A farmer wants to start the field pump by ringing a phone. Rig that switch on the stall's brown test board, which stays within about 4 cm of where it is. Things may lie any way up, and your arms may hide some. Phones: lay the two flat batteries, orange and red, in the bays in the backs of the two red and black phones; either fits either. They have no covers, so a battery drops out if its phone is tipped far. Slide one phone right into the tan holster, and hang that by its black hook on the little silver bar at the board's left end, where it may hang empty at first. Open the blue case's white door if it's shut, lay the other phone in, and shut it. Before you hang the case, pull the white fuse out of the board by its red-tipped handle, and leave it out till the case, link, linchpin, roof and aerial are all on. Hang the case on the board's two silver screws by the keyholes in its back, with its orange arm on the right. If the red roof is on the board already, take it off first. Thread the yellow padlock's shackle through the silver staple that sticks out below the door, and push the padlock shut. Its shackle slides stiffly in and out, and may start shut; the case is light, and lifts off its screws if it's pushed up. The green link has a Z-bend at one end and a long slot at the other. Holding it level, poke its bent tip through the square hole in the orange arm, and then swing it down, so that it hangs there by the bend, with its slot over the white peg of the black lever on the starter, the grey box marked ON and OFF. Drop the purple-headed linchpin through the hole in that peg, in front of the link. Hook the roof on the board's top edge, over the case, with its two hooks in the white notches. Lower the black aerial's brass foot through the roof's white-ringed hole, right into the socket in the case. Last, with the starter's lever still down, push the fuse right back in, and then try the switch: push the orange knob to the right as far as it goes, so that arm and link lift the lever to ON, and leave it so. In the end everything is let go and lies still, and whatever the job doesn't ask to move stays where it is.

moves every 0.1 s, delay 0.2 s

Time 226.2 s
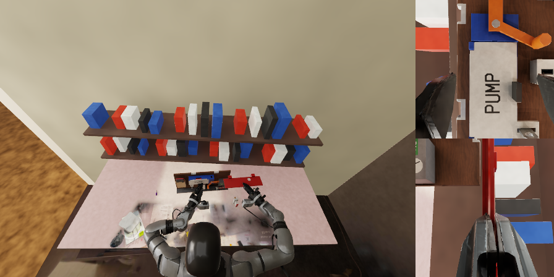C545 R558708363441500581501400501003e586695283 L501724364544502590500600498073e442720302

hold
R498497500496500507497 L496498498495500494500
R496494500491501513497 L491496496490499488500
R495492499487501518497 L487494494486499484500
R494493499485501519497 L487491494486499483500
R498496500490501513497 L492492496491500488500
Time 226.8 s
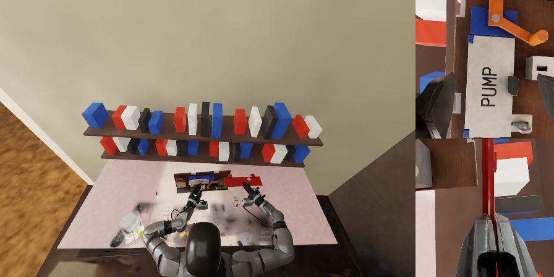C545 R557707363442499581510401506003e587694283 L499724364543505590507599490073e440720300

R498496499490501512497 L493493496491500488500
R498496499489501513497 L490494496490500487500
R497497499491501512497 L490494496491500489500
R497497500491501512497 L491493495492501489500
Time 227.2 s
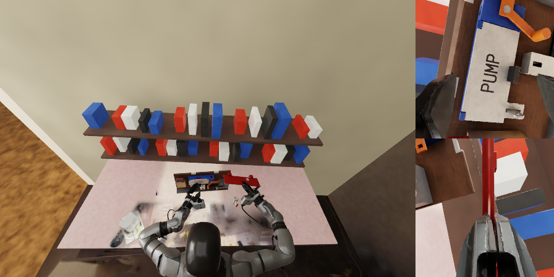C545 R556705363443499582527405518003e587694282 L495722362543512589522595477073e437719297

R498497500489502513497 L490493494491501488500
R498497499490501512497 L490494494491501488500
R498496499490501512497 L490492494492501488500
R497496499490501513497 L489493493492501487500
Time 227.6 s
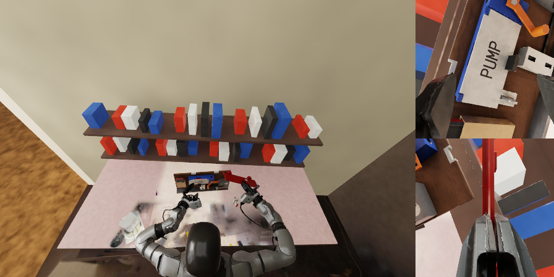C545 R554703363444500583543414528003e587692281 L490721360545517588535587465073e434719292

R497496500490501512497 L489493493492501488500
R497496500491501512497 L490492493492501488500
R497494500491501512497 L489492492492502488500
R497492499491501513497 L488494491492502487500
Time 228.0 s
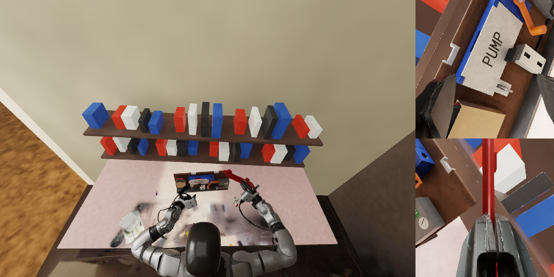C545 R554702363446501584555425537003e587691280 L486720358548520585546577456073e431718287

R496493499491500512497 L487492492493501487500
R496493499492500512497 L486492493494500487500
R496493500492500511497 L485493492494501488500
R497494500494501508497 L489494494495501490500
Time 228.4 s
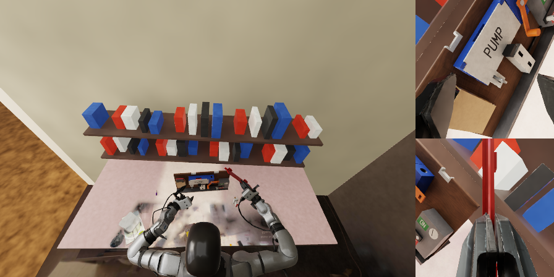C545 R553700363446502584565437543003e587690280 L482719355552522583554566448073e429718282

R497495499494501508497 L489493494496500491500
R497495499494500509497 L488494493496500490500
R497494499494500510497 L486495492495500489500
R497494500494500509497 L486493492495501489500
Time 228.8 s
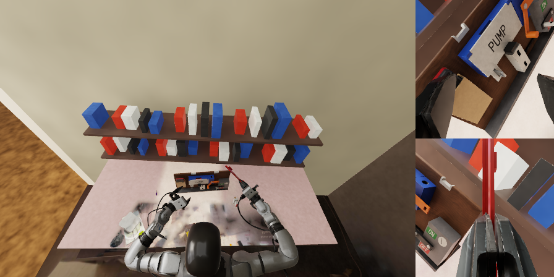C545 R552699363447503585573450547003e587689279 L477718352554522581561555444073e428719276

R495495499495500507497 L486494492496500489500
R494495499497499505497 L486495492496500489500
R494496499498499504497 L486495491496500489500
R494495500498499504497 L485494491496500490500
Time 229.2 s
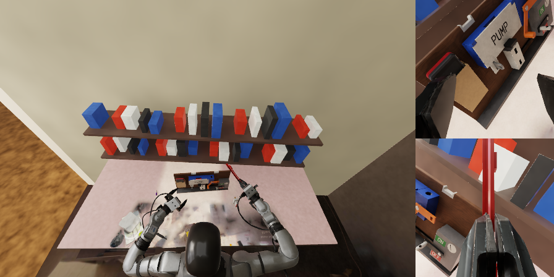C545 R550698363447503585577461550003e587688279 L472717349557521580567545441073e428720271

R494496500498499503497 L488495493497500491500
R491497500500499501497 L488495493498500491500
R488499499503498498497 L487497492498499491500e501498487
R486499499505497496497 L485497490497499491500e501498485
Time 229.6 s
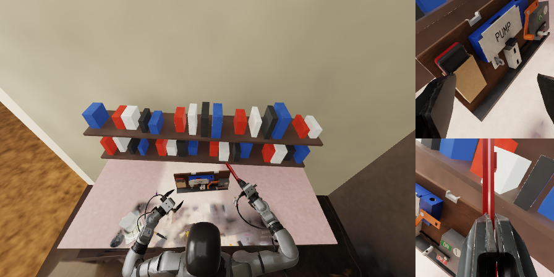C545 R549697363447503585579464550003e587688280 L468716347558519579571537439073e429721267

R485499499505497494497 L486496490497500491500
R486499500505497494497 L486494491498500490500
R489500499504498496497 L489497493498499492500
R490501499504498495497 L489497492498499493500
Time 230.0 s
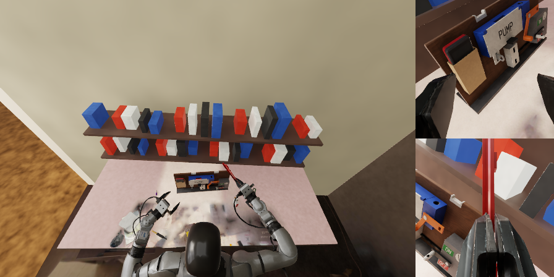C545 R545697363446502584576460551003e587689281 L463716344559516579574528439073e429721263

R488501499505497494497 L488497491498499492500
R486502499506497494497 L486497490498499491500
R487502499506497494497 L486497490499499491500
R487502499505498493497 L486497490499499492500
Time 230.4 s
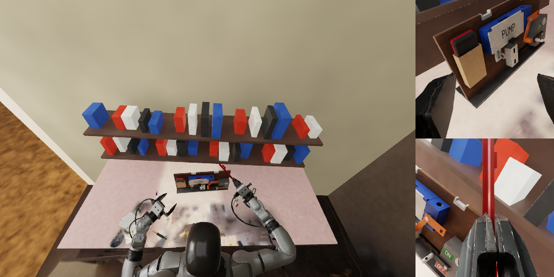C545 R541697364444501583573454550003e586690283 L459715341559514580577521440073e430722260

R486501499505498493497 L486497490498498492500
R490502499504498495497 L490497493499499493500
R491502499504498495497 L490498492499499493500
R490502498505498495497 L488499491498499493500
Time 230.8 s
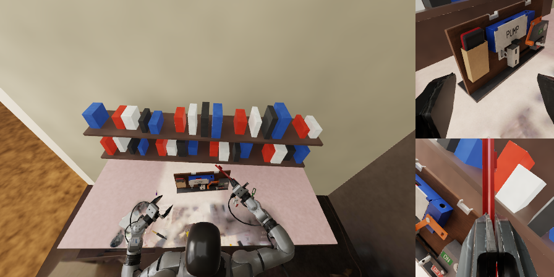C545 R537697364442501582568446549003e586692285 L454714338557510581580514442073e432723256

R488502498505498494497 L486499489498498492500
R487502498505498494497 L486498489499498492500
R488502499505498494497 L486498489499498492500
R488502499505498494497 L486497489499498492500
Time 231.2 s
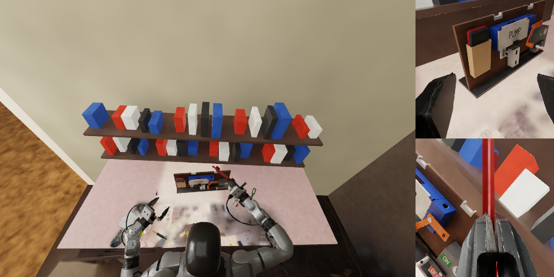C545 R534698364441501581564440547003e585693286 L449714336556508582582507443073e433723253

R489502498505498494497 L486497490499498492500
R486503498506498492497 L491498493499499494500
R483504498508498491497 L496499496499500496500
R481504497509498490497 L499500498
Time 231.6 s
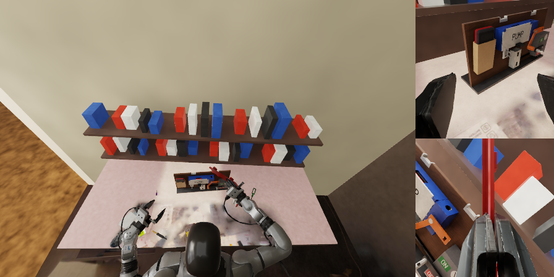C545 R532699364441501580560434545003e585693288 L445714333555505584584502445073e434723251

R483504497508499490497 L499500498
R483504497508499489497 L499500498
R482504497508499489497
R482504497509499489497
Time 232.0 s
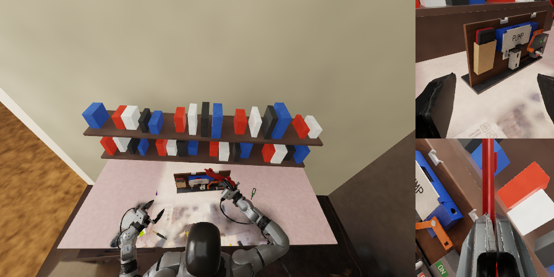C545 R526700364440502580551424540003e583695291 L445713333555504584584500445073e434723251

R484504497508499490497
R484503497509499490497
R483503497509499489497
R481503496510499488497
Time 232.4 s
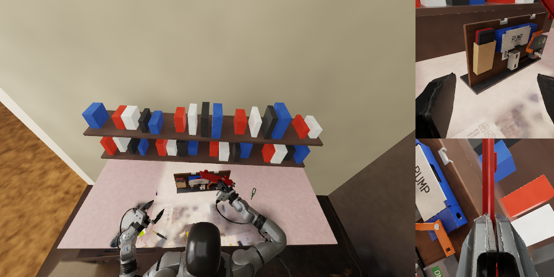C545 R520702363440503580541415534003e582695294 L444713332555504584584499445073e434723251

R485502497508499490497
R485501497509499490497
R484501497510500489497
R481501496512499488497
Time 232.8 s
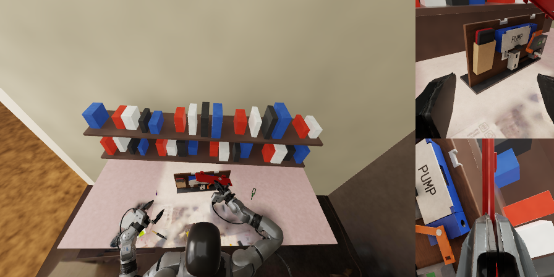C545 R515703363440504580530409527003e579696298 L444713332555504583584499445073e434723251

R487500497509500492497
R489499498509500491497
R487497498510500490497
R485497498512499489497e490504510
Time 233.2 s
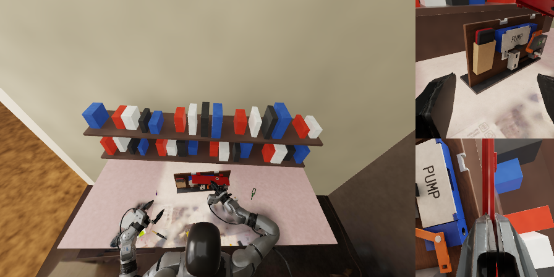C545 R511704363441504580520404520003e577696301 L444713332555504583584499445073e434723251

R489499499509499492497e492505507
R491498501509500493497
R491499503508500493497
R490498504509500493497
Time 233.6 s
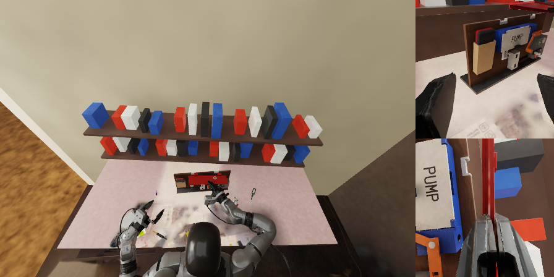C545 R508704363441503581510401511003e574697304 L444713332555504583584499445073e434723251

R492498504508499493497
R494498502506499495497
R495498502505499497497
R494498502504499499497
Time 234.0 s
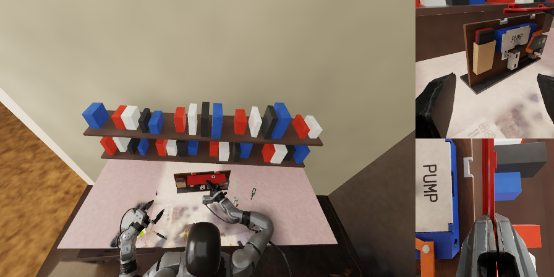C545 R506705365442503581502400505003e572697306 L444713332555504583584499445073e434723251

R495498503504499499497
R495497503503498500497
R495496502503498500497
R494496502503498500497
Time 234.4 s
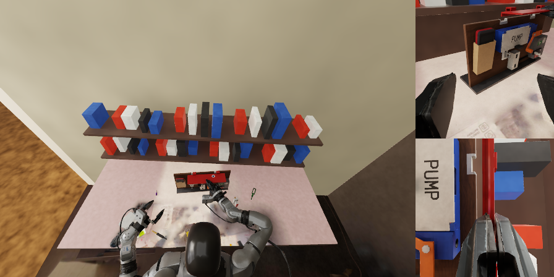C545 R505706366443503582500400504003e571697306 L444713332555504583584499445073e434723251

R494497502503498500497
R494497502504498500497
R495497502504498499497
R495497502503498499497
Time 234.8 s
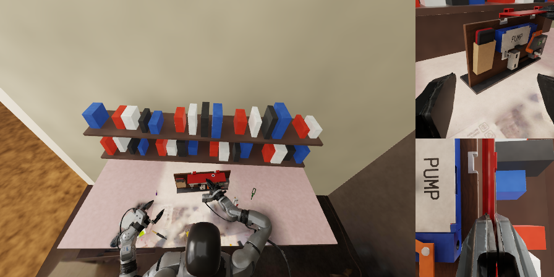C545 R505707368442503582501400505003e570698307 L444713332555504583584499445073e434723251

R494498502503498499497
R494497502503498500497
R494497501503498500497
R494495499503498500497
